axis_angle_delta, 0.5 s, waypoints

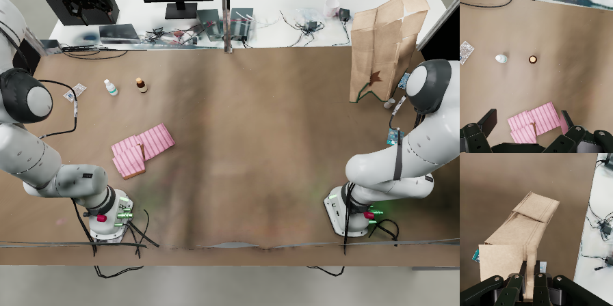R 562 -627 600, 16 3 -99, 97 15 17, 12. L 574 470 500, 6 -3 -100, 11 -99 4, 88. Camera -267 -25 1099, 43 1 -90, -1 -100 -2

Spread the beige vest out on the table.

right position: 0.0 0.0 0.1; rotation: -0.32 -0.91 -0.25 0.2; gripper: 0.0
left position: 0.0 0.0 0.0
